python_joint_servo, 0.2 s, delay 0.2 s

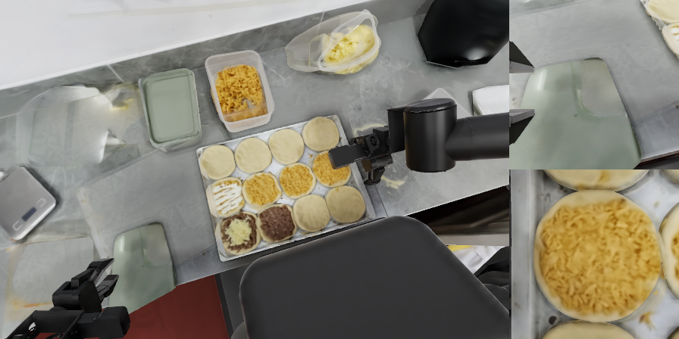R joints 85 -111 -52 -134 -28 59 33, 292 -292 -3, -1 0 -100, 100 -2 -1, 92. L joints 75 33 52 -135 -27 -20 -46, 198 392 77, 49 -24 -84, -84 14 -53, 38. Camera 163 53 754, 25 -7 -97, -27 -96 0
right.servo_j([1.490, -1.940, -0.900, -2.337, -0.485, 1.028, 0.580])
right.gripper.move(0.092)
left.servo_j([1.317, 0.578, 0.905, -2.358, -0.471, -0.357, -0.805])
left.gripper.move(0.038)

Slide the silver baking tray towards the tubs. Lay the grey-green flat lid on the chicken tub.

right.servo_j([1.616, -2.110, -1.091, -2.348, -0.706, 1.171, 0.420])
left.servo_j([1.238, 0.446, 1.041, -1.799, -0.971, -1.214, 0.059])
left.gripper.move(0.040)
